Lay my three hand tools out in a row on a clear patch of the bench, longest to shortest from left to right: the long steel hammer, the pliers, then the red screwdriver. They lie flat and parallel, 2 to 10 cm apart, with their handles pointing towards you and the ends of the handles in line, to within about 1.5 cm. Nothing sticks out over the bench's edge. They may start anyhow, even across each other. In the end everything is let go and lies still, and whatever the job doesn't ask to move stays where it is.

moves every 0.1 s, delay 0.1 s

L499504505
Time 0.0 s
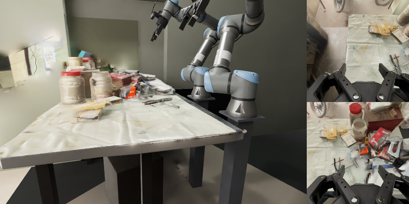C514 R497469579451587490482501598088 L528471437453588490478499597088

L499508509500500499500
L498518522501499497500
L497526531501498495500
L495538545502498493500
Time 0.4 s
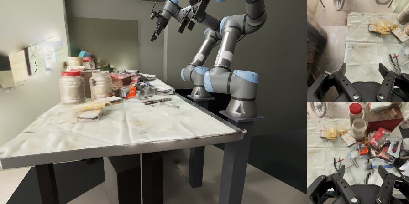C514 R497469579451587490482501598088 L528477444456589490476499597088

L494544552502498492500
L494548558502497491500
L494549559502497491500
L494549559502497491500
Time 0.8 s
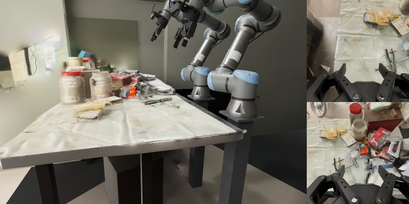C514 R497469579451587490482501598088 L526493464466594491473500596088

L493550559503498491500
L493549559503497491500
L494550559503497491500
L494550559503497492500
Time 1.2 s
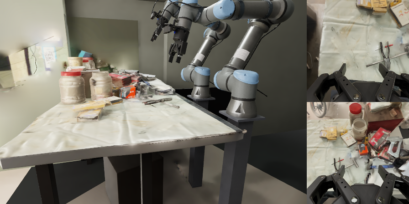C514 R497469579451587490482501598088 L524509483476597493470500595088

L494550559503497492500
L494550559503497492500
L494550559503497491500
L494549558503498491500
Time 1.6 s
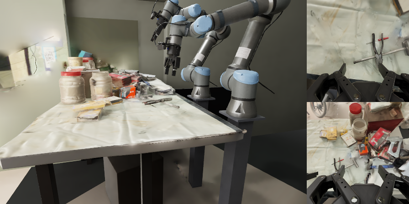C514 R497469579451587490482501598088 L522530507488599496466500594088

L493548558503498491500
L494541551502498493500
L495535543502498494500
L497522529502499496500
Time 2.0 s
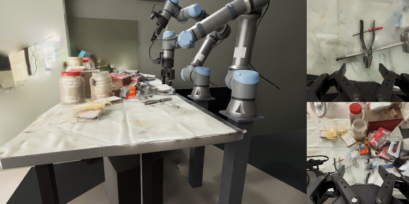C514 R497469579451587490482501598088 L520545524497600498464500593088

L498515519502499498500
L498506508
L499503504
hold
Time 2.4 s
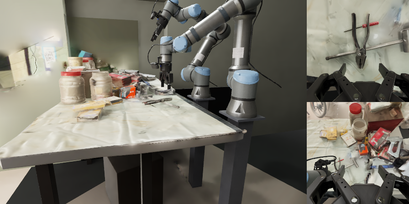C514 R497469579451587490482501598088 L520550531500600500463500593088

hold
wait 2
L493505497500500498479
L487510494501500497479
L483526492501500496480
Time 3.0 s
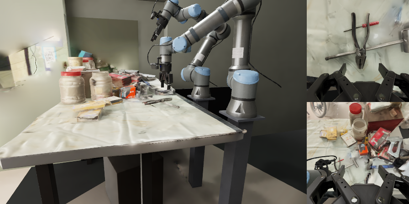C514 R497469579451587490482501598088 L518551530502600501463500593070

L485538493501500497500
L490541496
L497535498
L500521499
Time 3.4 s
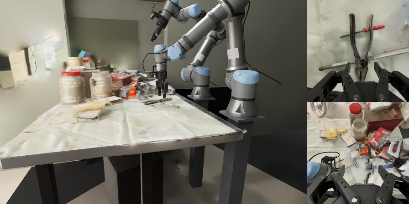C514 R497469579451587490482501598088 L514563529504600501463500593067

L501511499
L500503499
hold
hold
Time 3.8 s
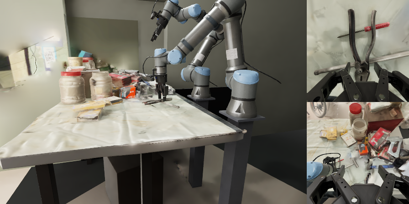C514 R497469579451587490482501598088 L514567529504600501463500593067

hold
hold
L500500500500500500460
L500500500500500500460
L500500500500500500460
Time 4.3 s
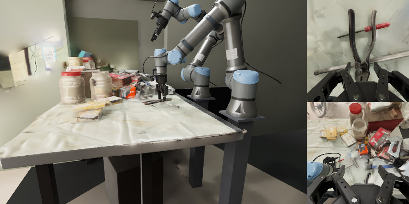C514 R497469579451587490482501598088 L514567528504600501463500593048

L500500500500500500460
L500500500500500500460
L500500500500500500460
L500500500500500500460
